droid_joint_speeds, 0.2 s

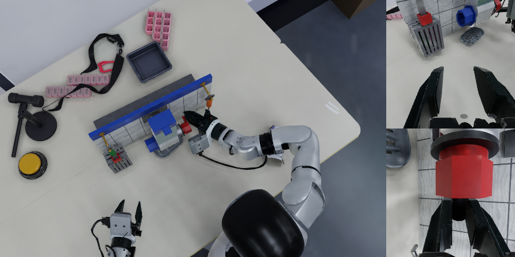R joints -50 -50 72 -9 -4 38 -19, 385 -90 72, 91 32 -28, 31 -4 95, 13. L joints -35 106 -77 -20 -75 -31 -17, 259 188 109, 66 -62 -41, -68 -73 1, 39. Camera 80 115 1139, 23 -17 -96, -59 -81 0

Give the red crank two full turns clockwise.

[0.13, 0.14, 0.06, 0.25, -0.05, -0.14, -0.16, 1.00, 0.00, 0.00, 0.00, 0.00, 0.00, 0.00, 0.00, 0.51]
